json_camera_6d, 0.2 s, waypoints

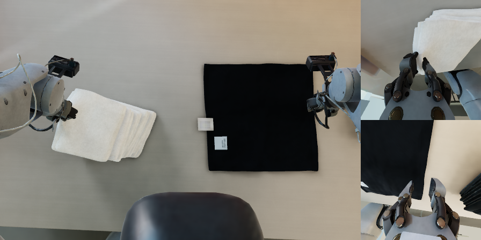R 379 -34 1243, -9 18 98, 99 -6 10, 41. L -296 -16 1156, -1 18 98, 96 28 -5, 9. Camera 1271, 0 -17 -99
{"right": {"position": [0.379, -0.034, 1.243], "rotation": [-0.075, -0.982, 0.171, 0.993, -0.059, 0.098], "gripper": 0.041}, "left": {"position": [-0.296, -0.016, 1.156], "rotation": [0.286, -0.942, 0.175, 0.958, 0.282, -0.047], "gripper": 0.009}}

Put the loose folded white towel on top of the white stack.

{"right": {"position": [0.379, -0.035, 1.242], "rotation": [-0.075, -0.982, 0.172, 0.993, -0.059, 0.098], "gripper": 0.040}, "left": {"position": [-0.298, -0.018, 1.167], "rotation": [0.291, -0.942, 0.168, 0.957, 0.287, -0.048], "gripper": 0.000}}
